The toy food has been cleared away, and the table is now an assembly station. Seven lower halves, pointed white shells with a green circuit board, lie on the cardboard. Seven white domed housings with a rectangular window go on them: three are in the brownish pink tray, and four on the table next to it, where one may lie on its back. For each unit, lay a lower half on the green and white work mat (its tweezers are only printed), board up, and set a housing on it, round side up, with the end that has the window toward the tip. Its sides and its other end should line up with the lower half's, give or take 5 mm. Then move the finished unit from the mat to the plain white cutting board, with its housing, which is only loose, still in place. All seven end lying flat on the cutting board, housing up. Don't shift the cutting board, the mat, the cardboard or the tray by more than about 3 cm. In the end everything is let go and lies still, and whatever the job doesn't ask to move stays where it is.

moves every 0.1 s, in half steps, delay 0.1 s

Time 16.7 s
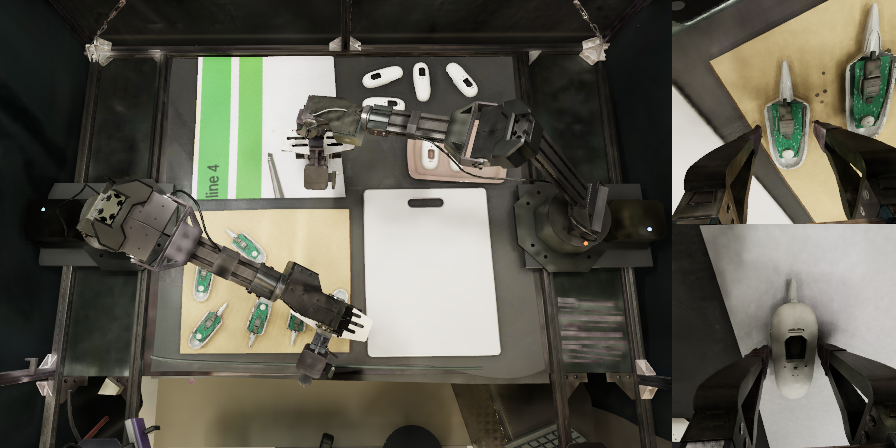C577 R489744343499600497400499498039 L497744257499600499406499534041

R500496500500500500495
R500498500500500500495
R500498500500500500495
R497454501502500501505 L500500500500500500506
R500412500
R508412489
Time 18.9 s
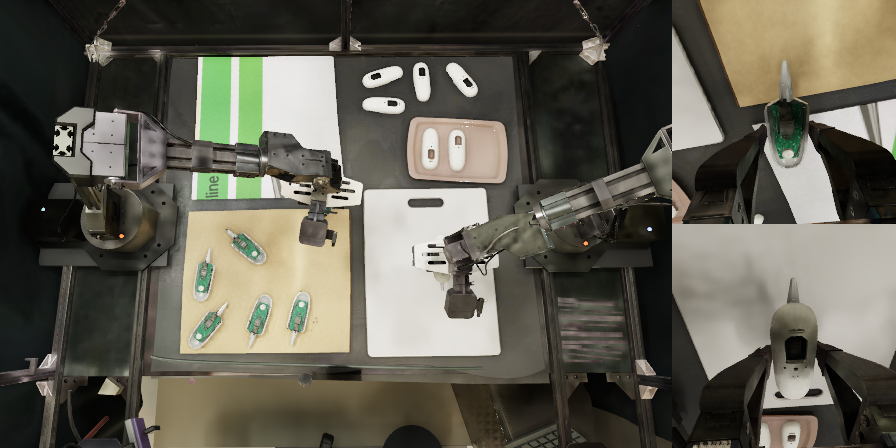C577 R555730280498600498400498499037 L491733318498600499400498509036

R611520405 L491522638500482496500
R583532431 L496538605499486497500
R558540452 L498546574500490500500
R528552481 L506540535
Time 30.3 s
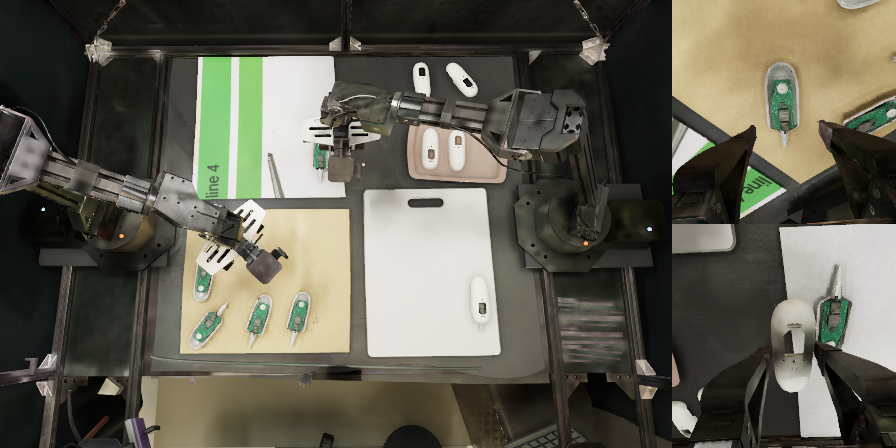C577 R502732343501600497400501498036 L449732290501600498438499421056

R496488498
R496488498
R496490498
R496490498
R497494496
R499496497
hold
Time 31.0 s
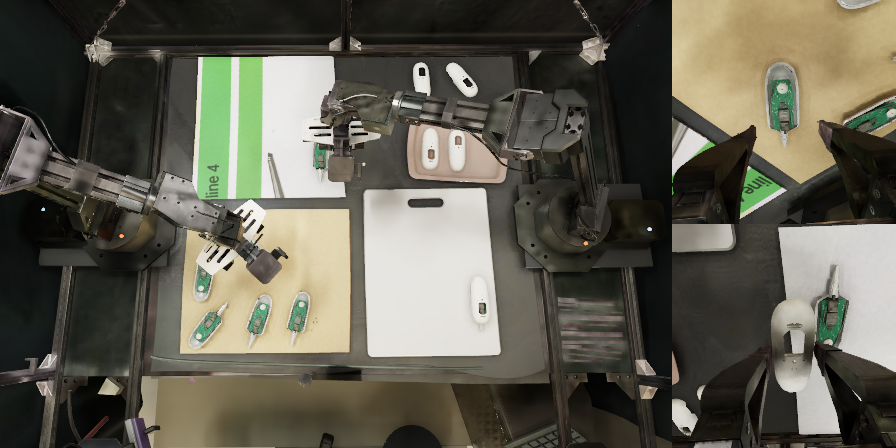C577 R501731343500600497400500498036 L449732290501600498438499421056

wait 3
R488502501
R479506500
R458518498500498500500
R443538496499496497500
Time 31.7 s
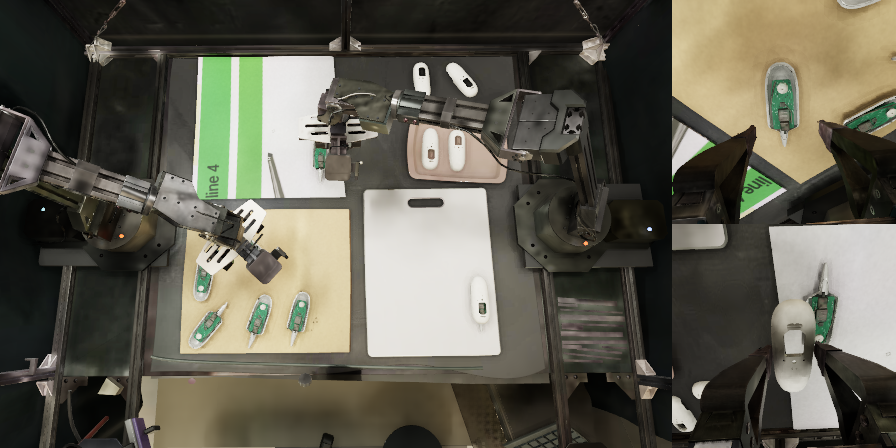C577 R498729343498600498400498497036 L449732290501600498438499421056

R447546496
R461552497
R481540501
R495526502
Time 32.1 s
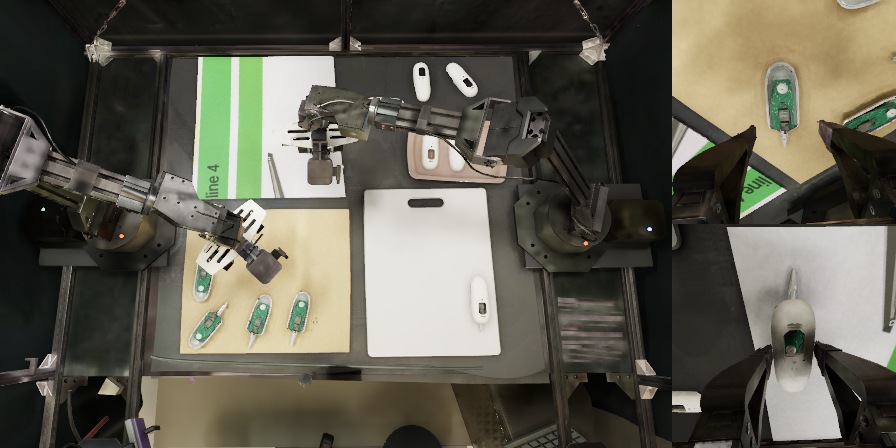C577 R490735343498600498400498495036 L449732290501600498438499421056

R499516502
R502514501
R502526501
R504534500
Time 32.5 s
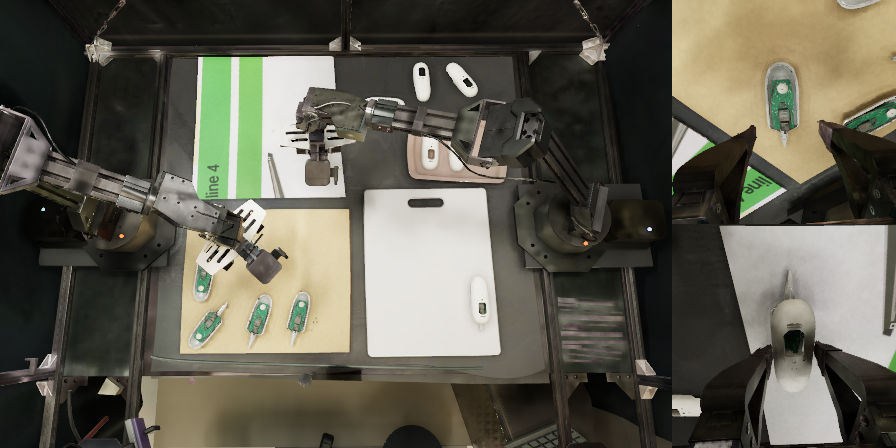C577 R489736343499600498400499495036 L449732290501600498438499421056

R504532500
R507528499
R507524499
R508520498
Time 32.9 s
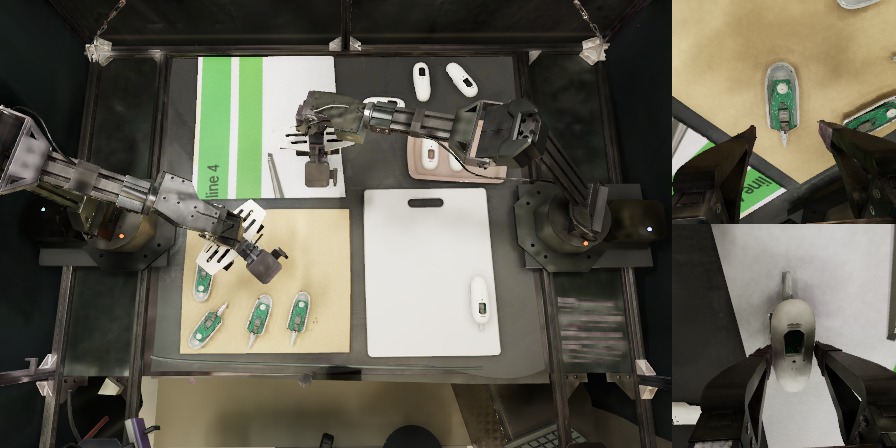C577 R489739343498600498400498495036 L449732290501600498438499421056

R510516499
R507512499
R508514498
R507512499
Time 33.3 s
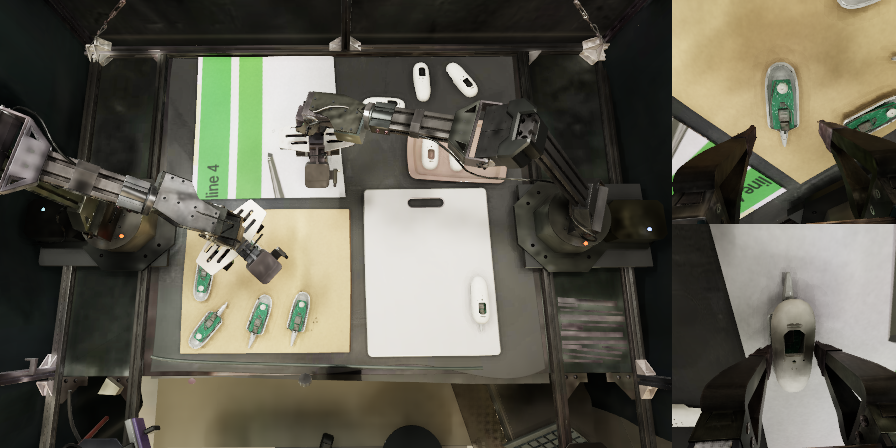C577 R489740343498600498400498495036 L449732290501600498438499421056

R507510499
R505506498
R503504499
hold
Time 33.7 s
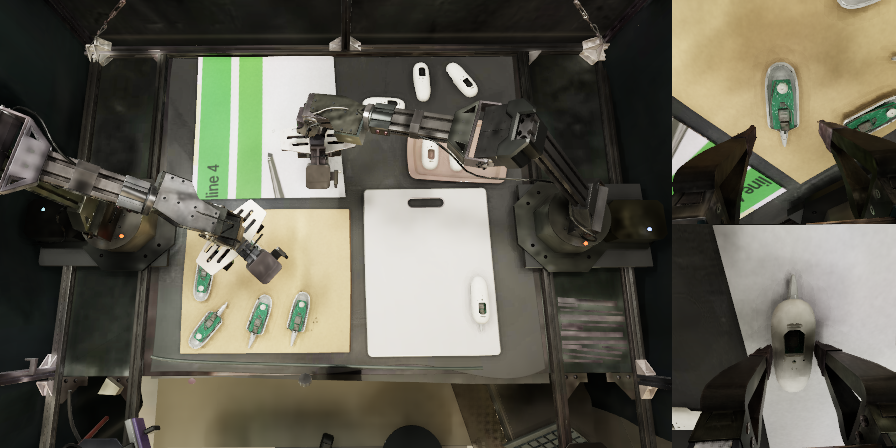C577 R490741343500600498400499495036 L449732290501600498438499421056

hold
hold
hold
R499500502500498500520 L497520505499502502500
R499502502500498500520 L496538512
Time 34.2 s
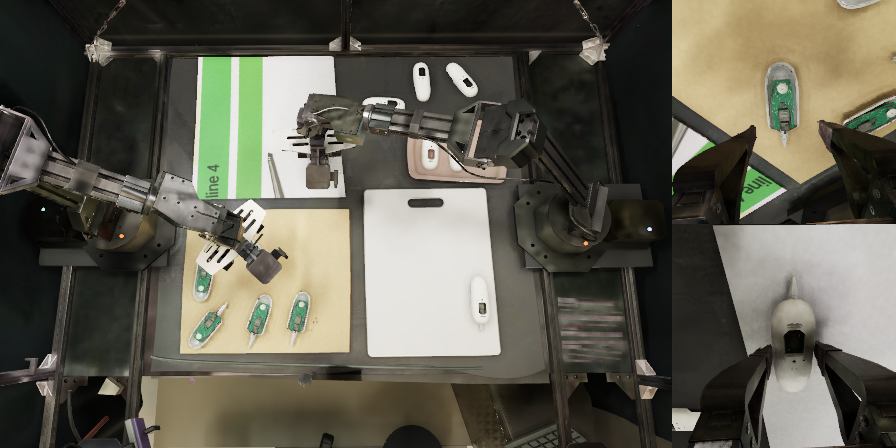C577 R490741343500600497400500495039 L449733290501600498438499422056

R498502499500498500507 L496552512
L498554508
R498506499 L497544505
R498512499499500502500 L496534503
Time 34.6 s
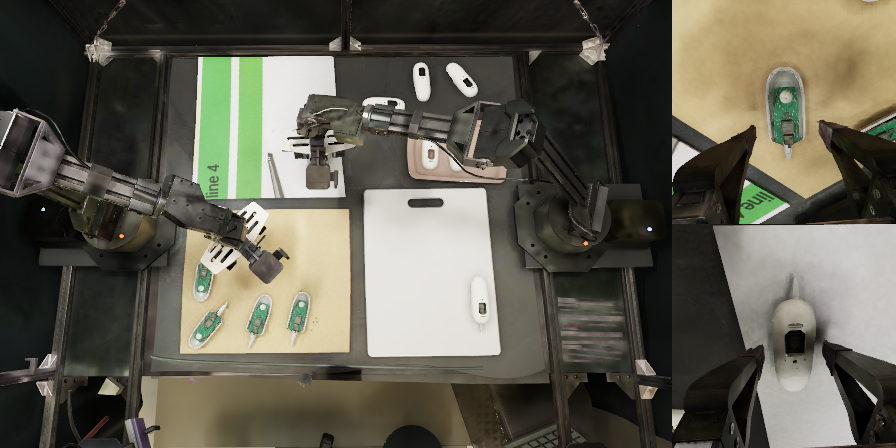C577 R490742343500600497400500495051 L449740291501600498437499422056

R498512499 L496520503
R501512498 L496512503
R503508499 L496506503
R504506497 L496506503
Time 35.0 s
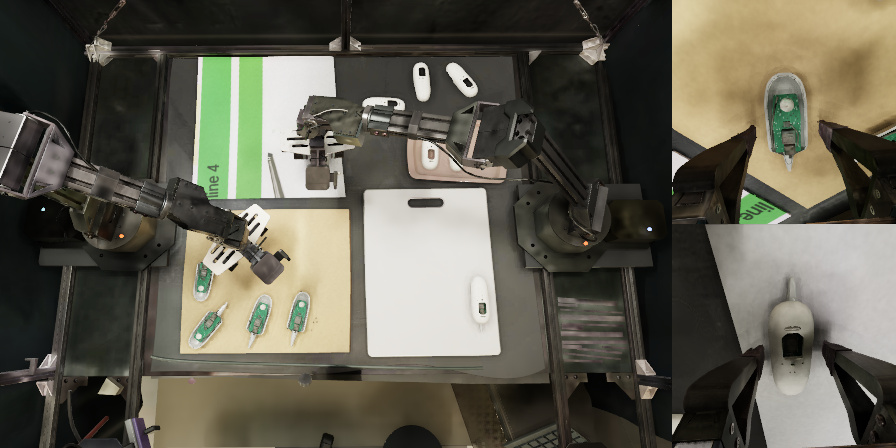C577 R489743343499600497400499495050 L449743291501600498437499422056

R503504499 L496504503
R504504497 L498502504
R504504497
hold
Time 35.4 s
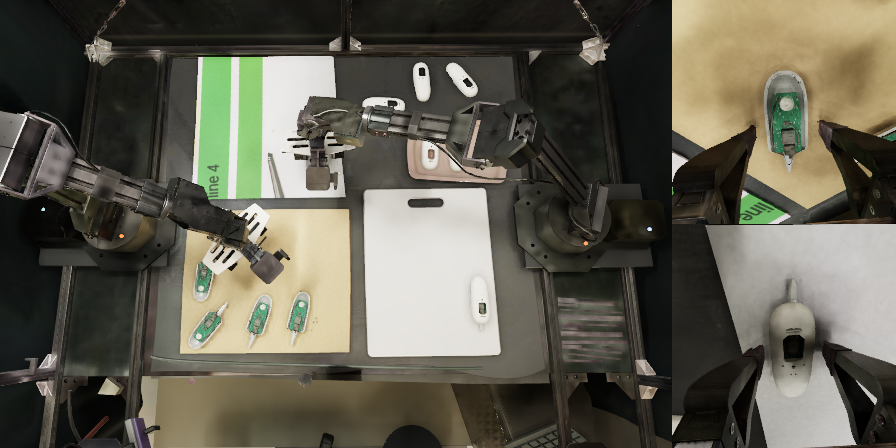C577 R490744343499600497400499495050 L449744291501600498437499422056

hold
hold
hold
R500498500500500500481 L500500500500500500476
R499498502500500500481 L500500500500500500476
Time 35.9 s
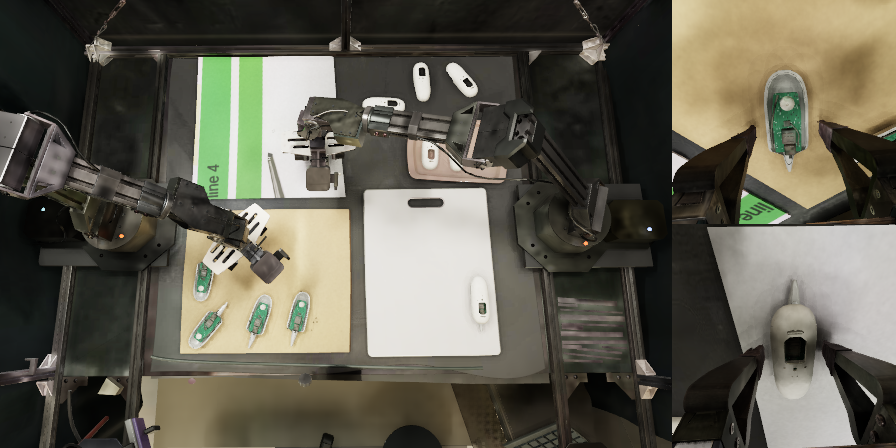C577 R490744342500600497400499495046 L449744291501600498437499422051

R500498500500500500489 L500500500500500500486
R500498500500500500494
R497498501502500501494
R499498502500500500495
R500458500500500500505 L500500500500500500506
R499414502
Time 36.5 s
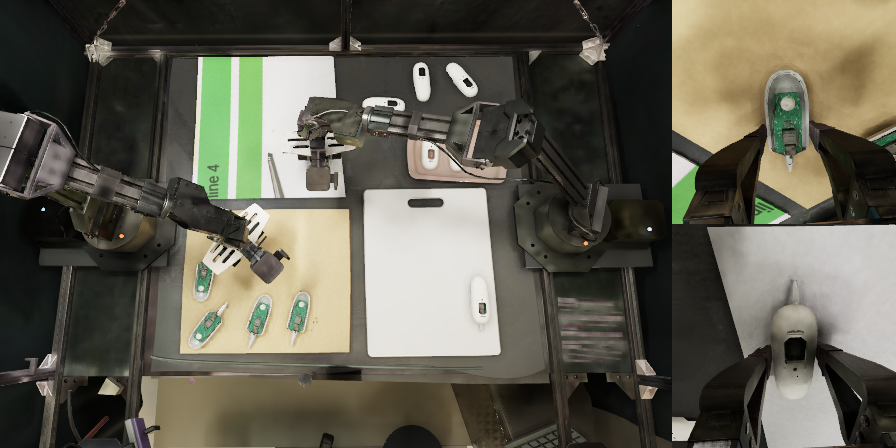C577 R490744342500600497400500495037 L449744291501600498437499422036

R508416486 L500458500
R514428474502500505500 L500416500
R545458438502500505500 L517420514499508497500
R572478405 L534446525498516495500
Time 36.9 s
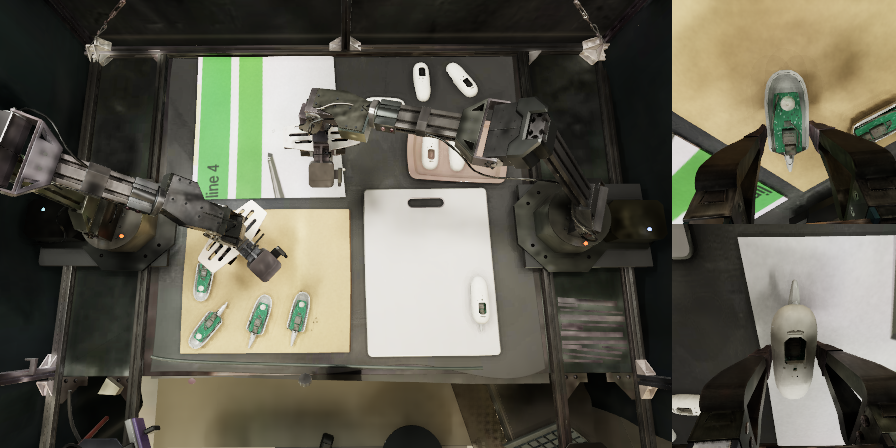C577 R492735341501600497400501495037 L447739292499600498438498422036

R587484381 L561472563500530496500
R595488374 L586482590497544496500
R599490376 L599492611499550497500
R603494378501500503500 L605494621499554497500
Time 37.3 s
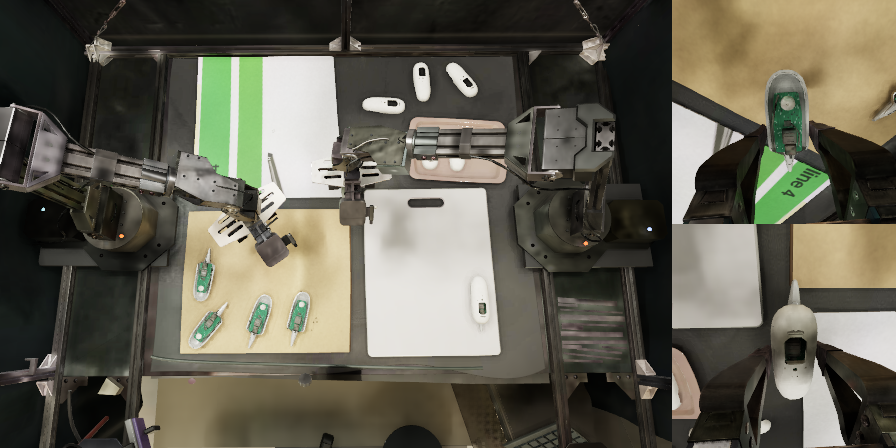C577 R508732320500600497400500495037 L458733304499600498420498440036

R604496379 L608494620499556497500
R603498378 L609492623499556497500
R603500378501500503500 L604508618499554497500
R604504379 L602524614497552496500
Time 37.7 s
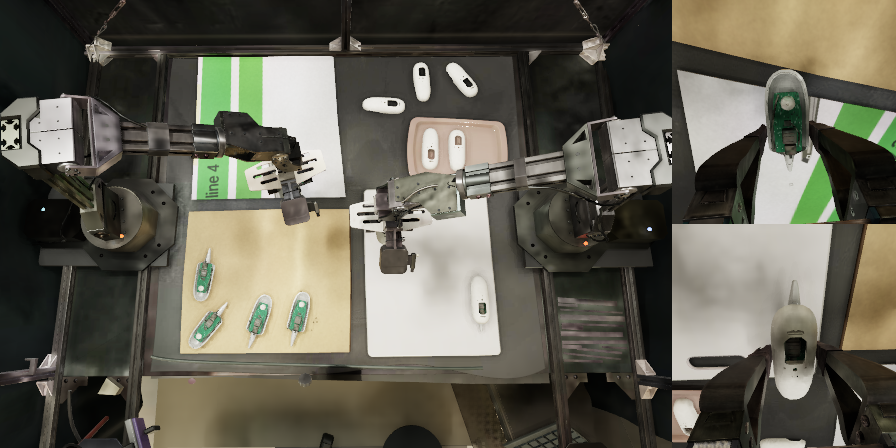C577 R526731298499600498400499496037 L475733326499600498403498474036

R606504380 L580534587499538497500
R606504380 L558536561499526497500
R603510385 L535528528500514496500
R599514390 L522520510500504496500
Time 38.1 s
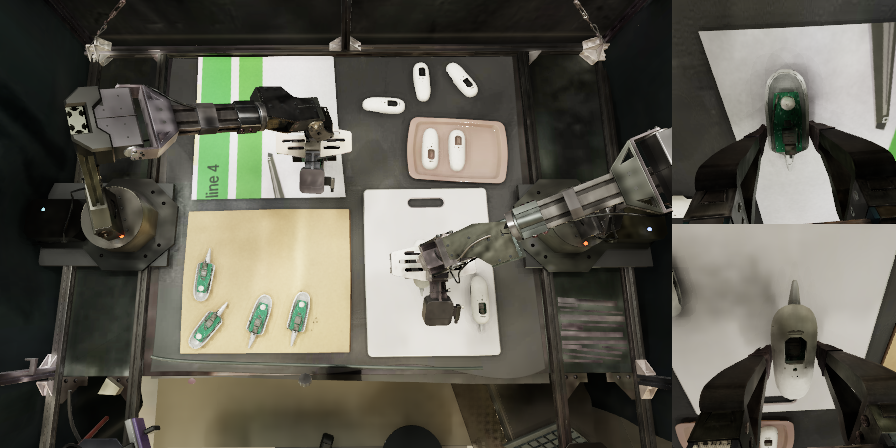C577 R542731279498600498400498497037 L486740340497600497400497496036

R576526418 L514508503
R553536444 L511504501
R527548476 L511496501
R511558492 L511496501
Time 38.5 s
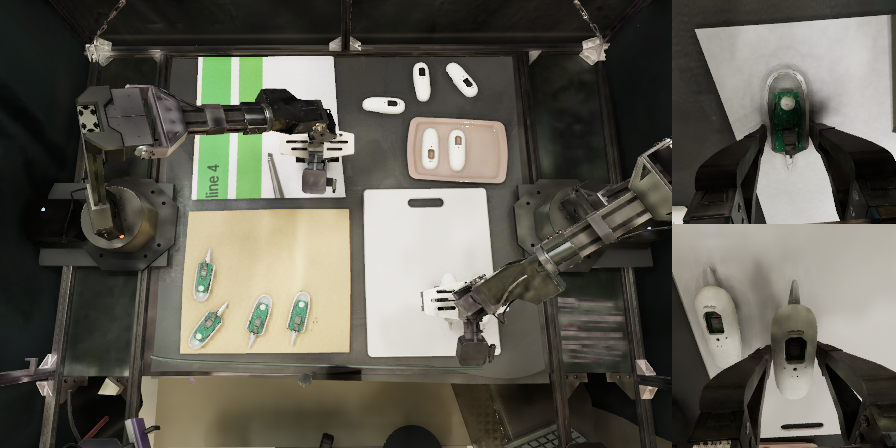C577 R556733263497600498400497495037 L488744341498600497400498498036

R504554502 L511496501
R504546505 L511496501
R507536504 L511496501
R505528503 L511496501
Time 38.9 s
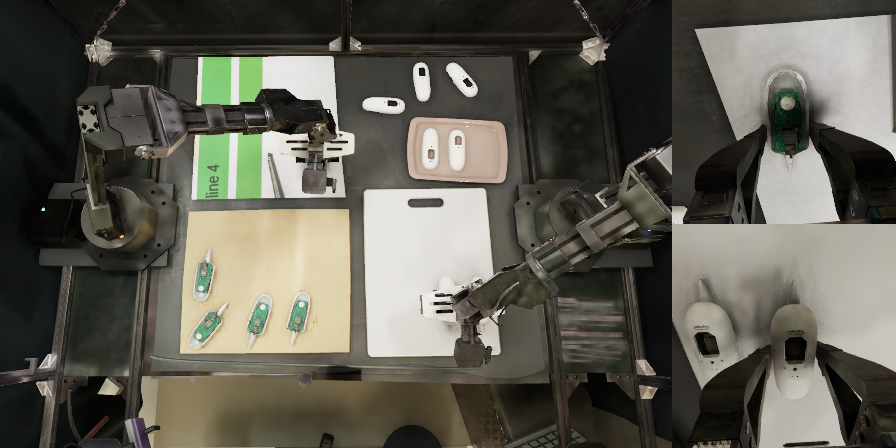C577 R557741262497600498400497496037 L488744341498600497400498498036

R504520505 L511496501
R505514503 L511496501
R507512504 L511496501
R507512504 L511496501
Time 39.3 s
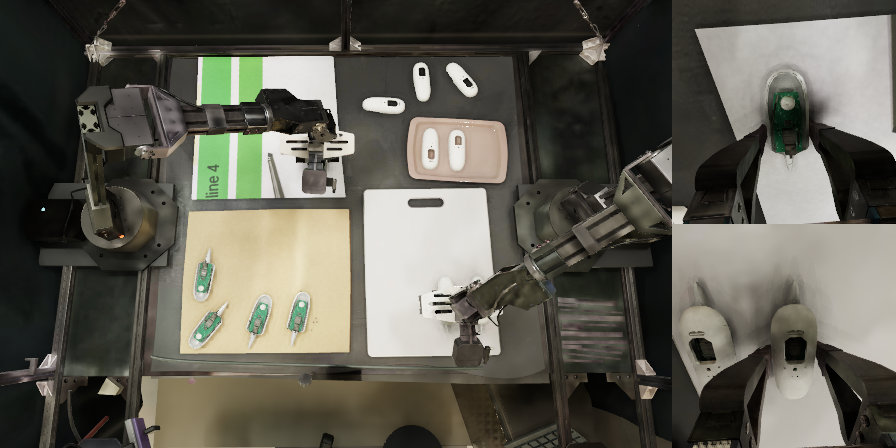C577 R557742262497600498400497496037 L488744341498600497400498498036

R505510503 L511496501
R505510503 L511496501
R505508503 L511496501
R504506502 L511496501
R502504501 L511496501
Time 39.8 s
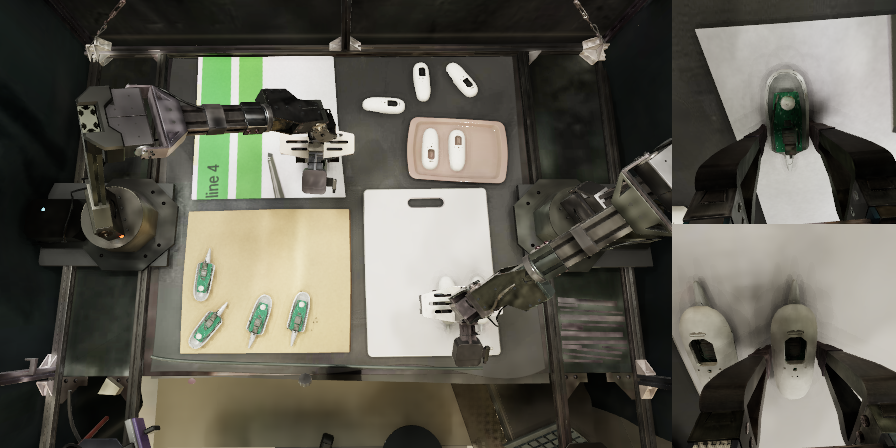C577 R557743262498600499400498496037 L488744341498600497400498498036

L511496501
L511496501
L511496501
R500500500500502500516 L506496501500500496521
R500500500500502500516 L501498498500500496521
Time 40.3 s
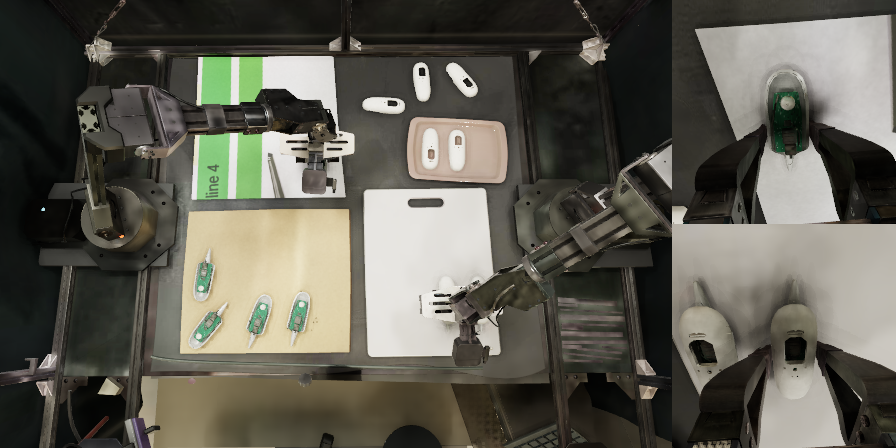C577 R557744262498600499400498496039 L488745341498600497400498498040

R500458500500500500510 L498452499502500496512
R500414500 L496406498
R495416497 L498408483
R491442495 L506428464501502494500
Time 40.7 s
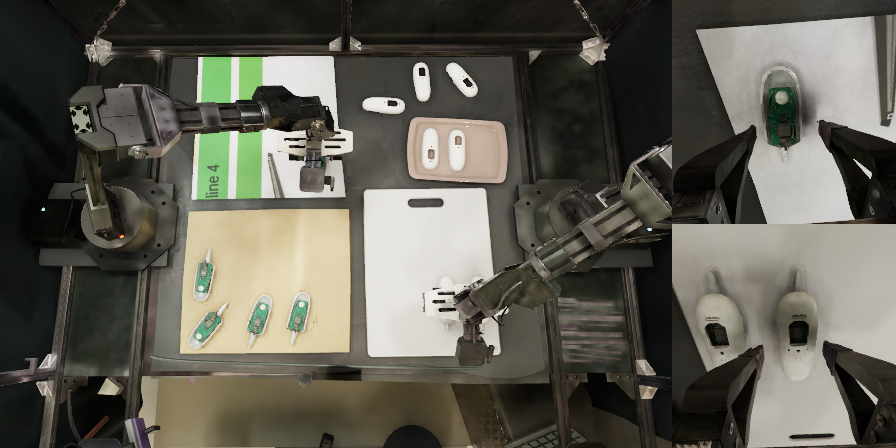C577 R559737263500600500400500497051 L486739341497600497400497499055

R489470512 L503454420501506494500
R488482530 L499468381501510494500
R485488578 L494476351500512496500
R487492620 L490480342500512496500
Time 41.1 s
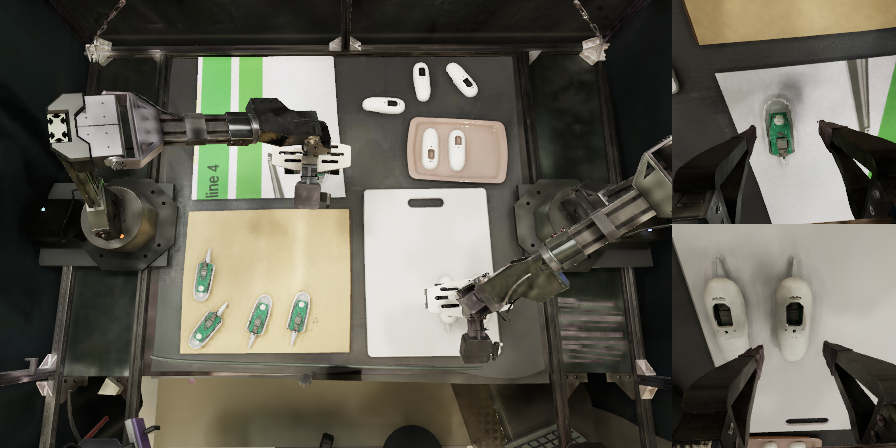C577 R558732266499600499400499495051 L485734328497600497400497502055

R486494647 L486482345500512496500
R487496654497504501500 L486482345501514494500
R490496656 L486482345500512496500
R492498657498504499500 L487482343500512496500
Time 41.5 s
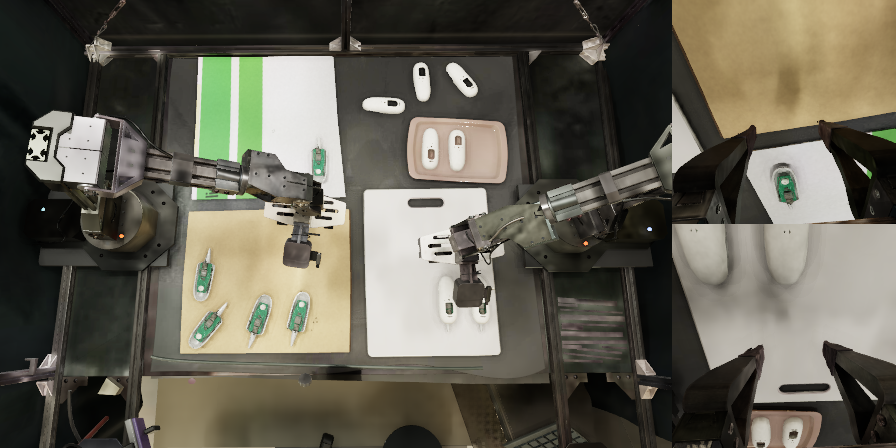C577 R555732291499600498400498494051 L483734301497600498400498509055

R494498658 L486482345500512496500
R495500656501502498500 L485484344500514496500
R492498657 L489486348500512496500
R485494658 L490490351499512497500
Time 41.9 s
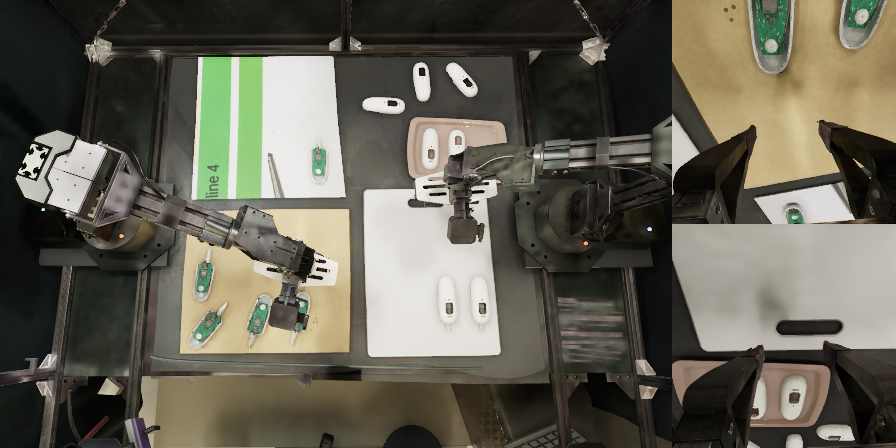C577 R555732318499600498400499494051 L480733275498600499401498516055

R484494660 L491492386499510497500
R485494662 L496490418499506497500
R486494663 L502488454
R486494663500502500500 L505488478
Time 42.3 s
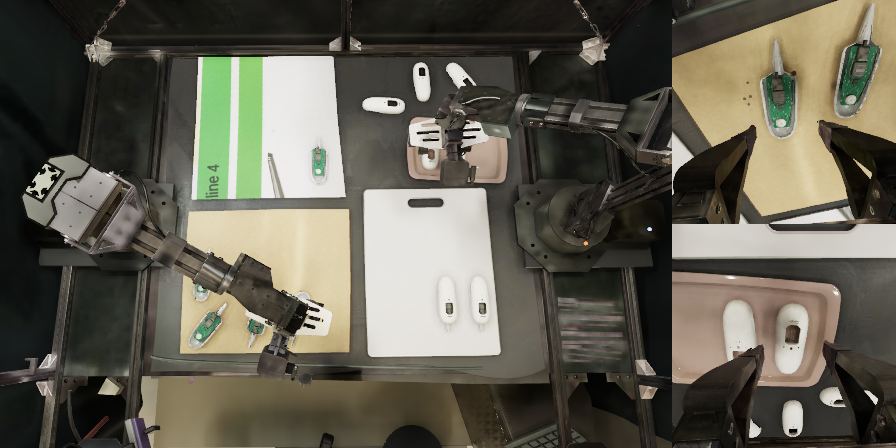C577 R552733346499600497400499494051 L478734257497600500402498521055

R487494662 L505486487
R489492663 L504486488
R488494660502500501500 L504486488
R490496656 L504486488
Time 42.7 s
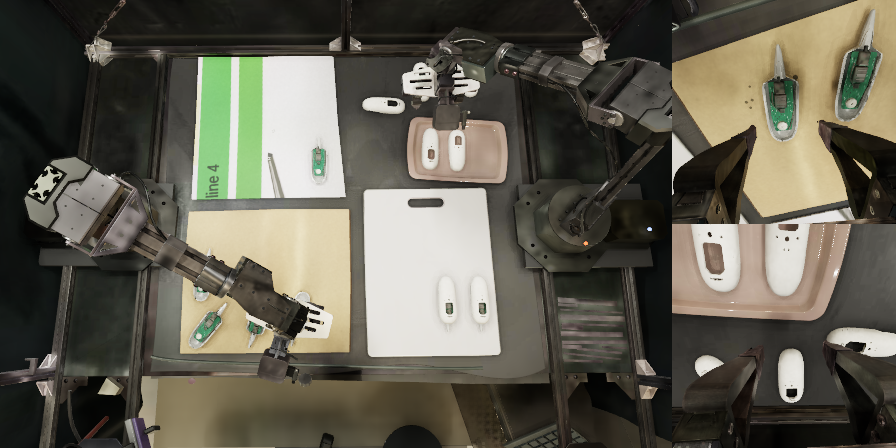C577 R550733373500600496400500494051 L478734256497600500402497521055

R493496621 L505488491
R496498591 L503490495
R496492550 L502492496
R496488525 L501496498
